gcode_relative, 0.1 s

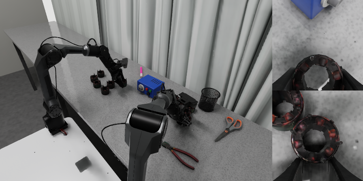R 420 -184 24, 46 -12 -88, -16 -99 5, 28. L 385 219 66, 32 -35 -88, -70 -71 3, 45. Camera -119 -447 626, 54 59 -60, 74 -68 1

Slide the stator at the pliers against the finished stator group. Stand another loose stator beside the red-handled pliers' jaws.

T1 G91 G1 X-3.6 Y0.8 Z0.1 A0.2 B0.2 C-0.1 S27.8
T2 G91 G1 X0.0 Y0.0 Z0.0 A0.0 B0.0 C0.0 S30.5
